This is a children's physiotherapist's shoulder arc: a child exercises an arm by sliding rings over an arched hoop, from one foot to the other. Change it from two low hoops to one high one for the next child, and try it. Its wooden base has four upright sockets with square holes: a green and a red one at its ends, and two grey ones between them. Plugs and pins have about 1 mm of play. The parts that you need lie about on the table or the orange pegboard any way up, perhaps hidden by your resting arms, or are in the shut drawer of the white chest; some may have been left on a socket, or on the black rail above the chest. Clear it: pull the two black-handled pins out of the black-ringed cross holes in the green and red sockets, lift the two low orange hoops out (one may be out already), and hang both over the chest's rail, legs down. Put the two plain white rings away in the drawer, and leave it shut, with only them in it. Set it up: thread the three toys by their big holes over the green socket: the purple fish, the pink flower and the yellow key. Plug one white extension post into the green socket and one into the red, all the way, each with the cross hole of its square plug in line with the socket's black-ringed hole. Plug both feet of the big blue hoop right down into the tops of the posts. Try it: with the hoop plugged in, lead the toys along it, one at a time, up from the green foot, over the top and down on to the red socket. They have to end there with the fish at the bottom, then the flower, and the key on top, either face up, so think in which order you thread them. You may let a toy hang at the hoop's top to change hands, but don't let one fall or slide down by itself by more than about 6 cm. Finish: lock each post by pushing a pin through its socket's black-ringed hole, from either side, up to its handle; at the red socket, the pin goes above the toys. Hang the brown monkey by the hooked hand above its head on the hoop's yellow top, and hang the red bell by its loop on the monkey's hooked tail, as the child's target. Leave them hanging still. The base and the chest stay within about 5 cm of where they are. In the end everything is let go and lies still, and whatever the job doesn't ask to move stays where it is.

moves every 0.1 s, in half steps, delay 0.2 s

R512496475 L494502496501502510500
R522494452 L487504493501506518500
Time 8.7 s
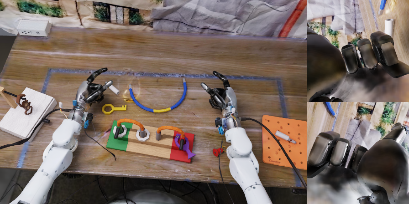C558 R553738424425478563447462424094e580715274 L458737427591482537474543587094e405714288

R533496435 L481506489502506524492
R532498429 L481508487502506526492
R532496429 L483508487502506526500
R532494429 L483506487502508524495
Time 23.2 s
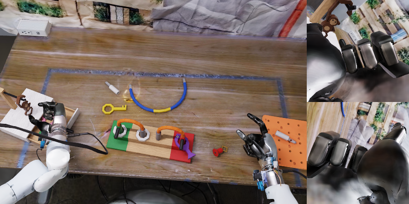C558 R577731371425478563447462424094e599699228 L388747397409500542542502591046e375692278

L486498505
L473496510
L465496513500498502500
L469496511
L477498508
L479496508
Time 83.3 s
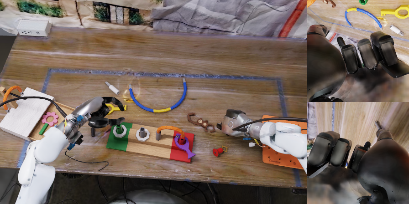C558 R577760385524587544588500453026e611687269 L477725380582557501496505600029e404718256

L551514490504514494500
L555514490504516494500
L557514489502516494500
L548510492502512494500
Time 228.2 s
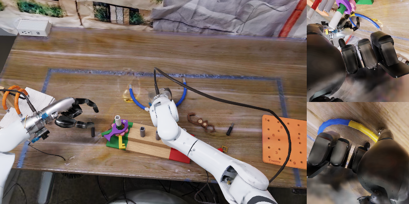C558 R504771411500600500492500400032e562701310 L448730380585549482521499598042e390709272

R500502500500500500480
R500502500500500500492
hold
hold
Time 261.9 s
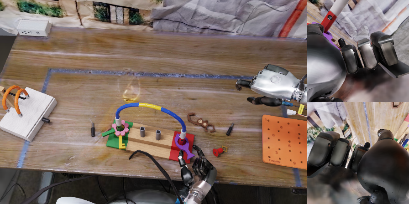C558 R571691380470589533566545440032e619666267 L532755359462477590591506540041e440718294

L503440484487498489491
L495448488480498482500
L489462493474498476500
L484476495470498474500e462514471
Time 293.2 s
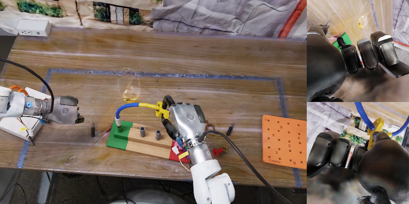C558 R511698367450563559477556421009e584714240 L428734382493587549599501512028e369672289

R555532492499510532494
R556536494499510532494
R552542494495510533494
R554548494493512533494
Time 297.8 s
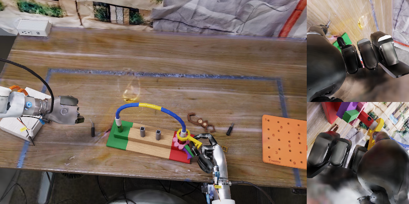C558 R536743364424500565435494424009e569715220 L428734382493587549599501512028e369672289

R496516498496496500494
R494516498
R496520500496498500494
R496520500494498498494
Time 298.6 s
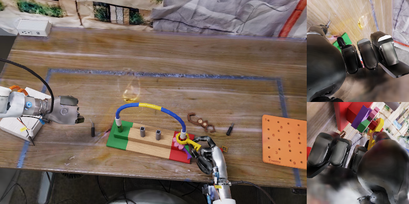C558 R536749364422504563437490423009e570715221 L428734382493587549599501512028e369672289

R496504498500498500525
R498502498
R496504498
R496504498
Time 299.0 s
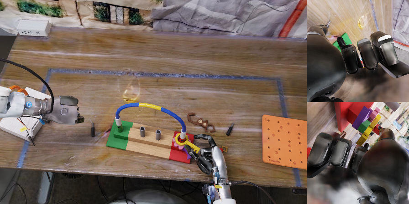C558 R536749364422504563437490423039e571715221 L428734382493587549599501512028e369672290

R496504498
R496504498
R496504496
R496504496
R498502498
hold
R498502498
R498502498
R498502498
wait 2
R509486489 L510520499
R520472480 L520540498
R533464481502498496500 L530562494
R537464485501496490500 L535570491
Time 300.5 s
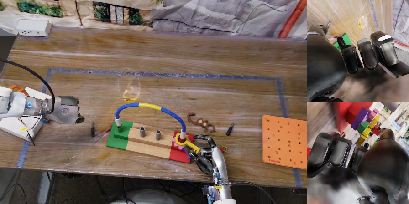C558 R536747362421504562438490422039e572713220 L429737383493586550599501513028e369674290

R533472489501498490500 L531560491
R526482498503496486500 L529552492
R520492504505492484500 L524548494
R521492506505492484500 L524546494
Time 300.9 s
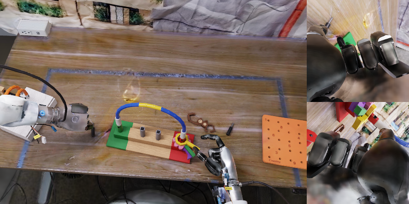C558 R541743360420509560440494420039e577710217 L434748382493586550599501513028e372680290

R519494509503496486500 L520538494
R512496505501498490500 L512526497
R510496505503496490500 L510522497
R511496507505494488500 L508520497
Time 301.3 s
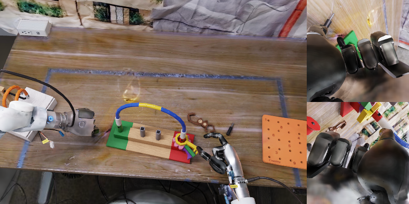C558 R544742361419515556443501418039e581708218 L438755382493587550599501512028e373684290

R515496509503494488500 L510520495
R515498507503496490500 L508518495
R513498507503496490500 L508518495
R511498507503496490500 L506518498
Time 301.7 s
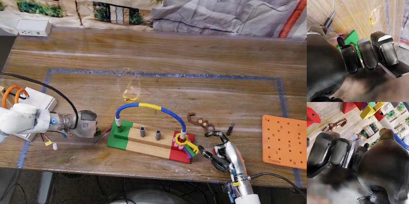C558 R546742361418520553447507416039e584707220 L439758381493587550599501512028e374685290

R511496507503496490500 L506516498e500500504
R508498505 L506510498
R506498504 L502504498
R504498502
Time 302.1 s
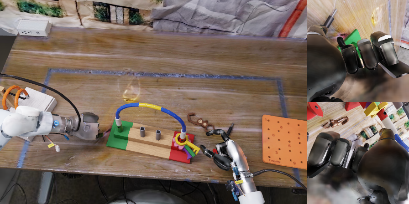C558 R547742362418524551450511414039e586707221 L440761381493587549599501512028e375686289

hold
hold
hold
hold
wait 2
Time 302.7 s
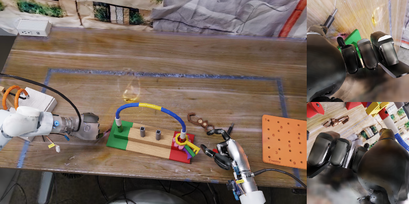C558 R547741362418524552449511414039e586707222 L440761381493587549599501512028e375686290

hold
L500506502
L500512504
L500516504
L500516504
L500512504
L500512504498502500500
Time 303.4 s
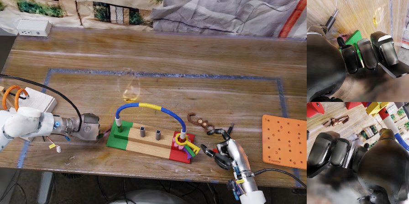C558 R547741362418524552450511414039e586707222 L440763382493587549599501512028e375686290

L500512504
L500516504
L500518504
L502516504
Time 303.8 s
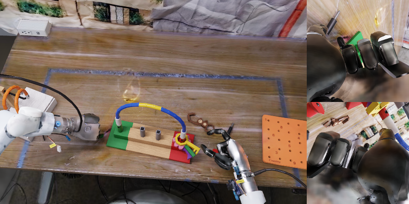C558 R547741362418524552450511414039e586707222 L440766382493587549599501511028e376687291

L500514504
L500510504
L500510504
L502512504
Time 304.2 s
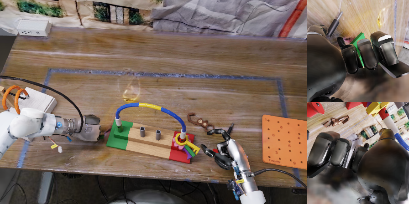C558 R547741362418524552450511414039e586707222 L440769383493587549599501511028e377688292

L500516504
L500514504
L500512504
L502510502
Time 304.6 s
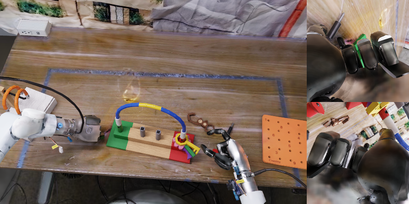C558 R547741362418524552450511414039e586707222 L440771384493587549599501512028e378689292

L502508500
L500500500
hold
hold
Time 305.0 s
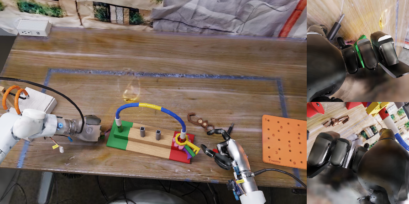C558 R547741362418524552450511414039e586707222 L440771384494587549599501511028e378690293

hold
L500502500500500500485
L500502500500500500485
L500502500500500500494
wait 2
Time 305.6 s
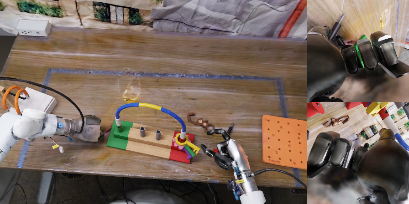C558 R547741362418524552450511414039e586707222 L440772384494587549599501511015e378690293

hold
hold
L500502500500500500485
L500504500500500500485
L502502500500500500492
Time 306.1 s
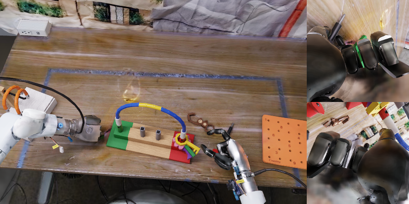C558 R547741362418524552450511414039e586707222 L440772384493587549599501512011e378690293

L500502498500500500492
L500502498500500500492
hold
R506502505501496492500 L502488496
R515504513503492484500 L503474492500502498492
R528504522506488473496 L509458483500506494492
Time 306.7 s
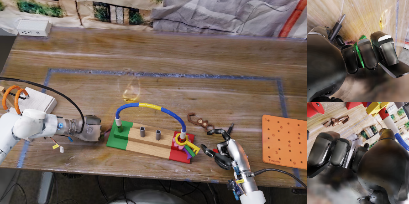C558 R547742362418525551451512414039e588706223 L440772384494587549599501512011e378689292

R532506524507484467500 L510452473499510490492
R532506524507484463500 L521452462499512486492
R530506524507484463500 L527452456497514484492
R524504520507484467500 L536458453497514482492
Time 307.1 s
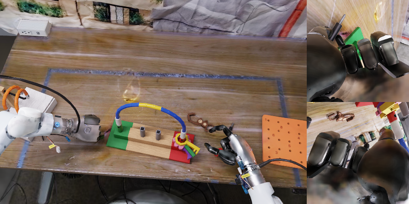C558 R552743366420541543464525410038e594704229 L443763379502587548600494506011e375686290

R521506516508484469500 L540462455497514482492
R515504511504490478500 L531476465497510486492
R513504511504490478500 L540482471499508486492
R513506509504486474500 L552484470499506484492
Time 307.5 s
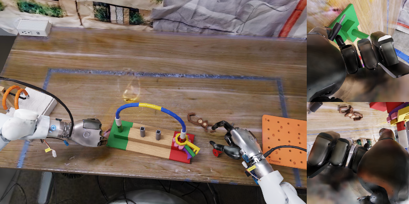C558 R556744369426556538480535409038e600701235 L451756370517588545598482497011e373684288

R511502509504488480500 L548486472497506486492
R511504509504490478500 L550490474497504486492
R511508507506488473500 L560490473497502482492
R507504507504490480500 L552492476499502484492
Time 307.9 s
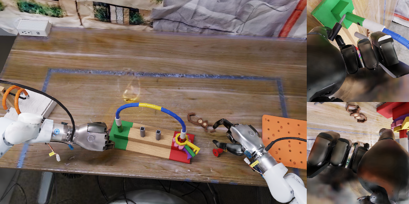C558 R557746370433567533494540408038e604698240 L459753366527586544596473494011e374686286

R507502507504488480500 L552494478499500486492
R506508505506486473500 L562494477499500484492
R506506505504488478500 L555494480499500486492
R504504506504488480500 L555498480499498486492
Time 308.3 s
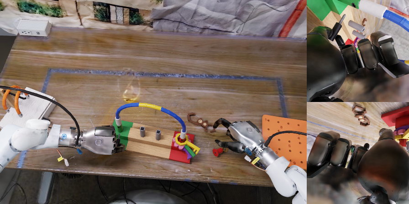C558 R559747371443577530510543410038e607695243 L471752361537583543592462494011e376690284

R506508505506486473500 L564496479499498484492
R504506506504490480500 L559496479499498486492e513520493
R502504506504488480495 L557498481499498486492
R504508506506486473495 L563498481501498484492
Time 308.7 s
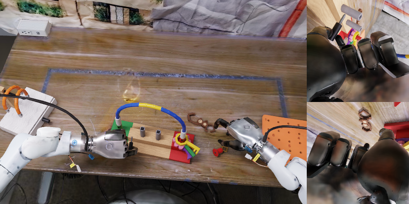C558 R561748373454584529524543413038e609692247 L482751358544579543588453496011e379696282

R504504506504488480500 L557500479499500486492
R502502506504488480500 L559498481499502486492
R506508505506486473500 L565496487501502484492
R502506506504488480500 L557496487501500486492
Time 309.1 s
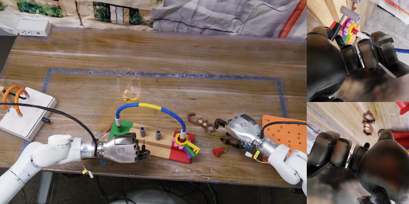C558 R563750374466590528538541417033e611689250 L493751355551574543584445496011e383701281

R503506508504488480500 L555498490499502488492
R507510507506486473500 L565500491499504486492
R504506506504488480500 L555498492499506488492
R505506508504486478500 L554498494499506488492
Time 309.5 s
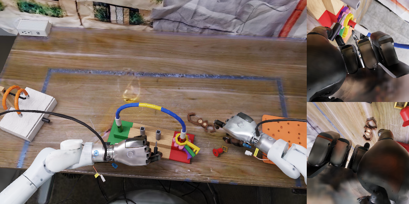C558 R565752375480593530552536423033e613686254 L506750353559569543578437495011e389707281

R509512509506484471500 L558500499501508488492
R503506508505488482500 L544500496499506492492
R503508508504488480500 L530500500500504496492e516502523
R511516509506484471500 L528500502500506496492e514500527
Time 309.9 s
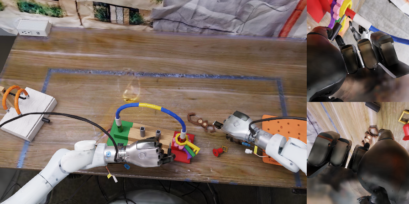C558 R567753377492595532564529429033e614684258 L516750352565564540572432491011e396711285

R511516513507482467500 L530502500500508494492
R511514513507482467500 L526502500500506496492
R503508508505488482500 L514502503
R500508506503490486500e495510508 L508498501
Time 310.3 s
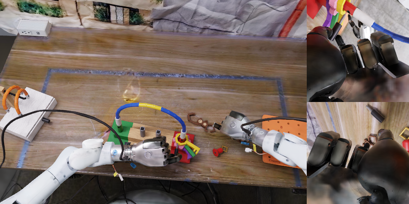C558 R571757379510593536577516438033e614683261 L521750352569562537570429489011e399711288

R506512505503490482500e493512509 L506498502500502498492
R504510506503492484500 L508500499
R503504508503492488500 L506500502
R502510504503492488500 Le495494510
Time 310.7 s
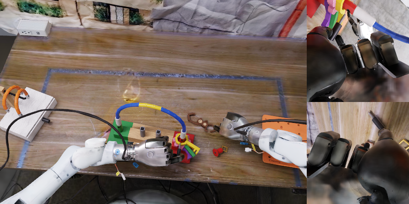C558 R573758381519590539582507443033e614683263 L522750352570562536569429488011e401712290

R502510504503492488500 Le493492513
R502510502501492488500
R500506500499496492500
R496502500
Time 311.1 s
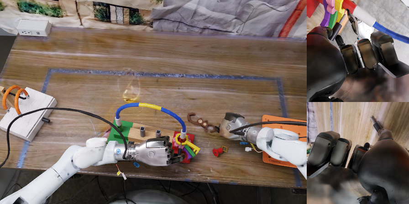C558 R575760382525587542585501447033e614683265 L523750352570562536569429488011e401711291

R496502498
R494502498
R496502498
R496502498
